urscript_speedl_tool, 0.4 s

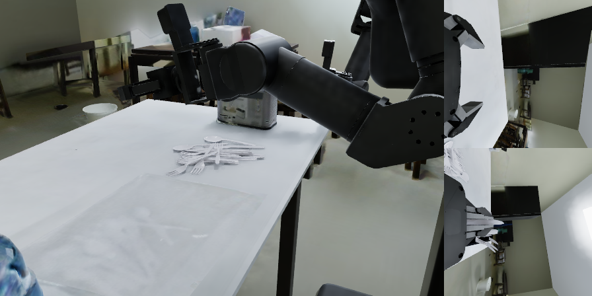R 135 228 1157, -95 -18 26, 25 6 97, 13. L -172 191 802, -78 30 56, 58 -1 81, 107. Camera 392, 0 37 93, 100 0 0

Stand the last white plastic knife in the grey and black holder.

speedl(in_tool([-0.008, -0.001, -0.001, 0.01, 0.01, -0.02]), a=5) # right
rq_move(199) # right
speedl(in_tool([0.000, 0.000, 0.000, 0.00, 0.00, 0.00]), a=5) # left
rq_move(0) # left
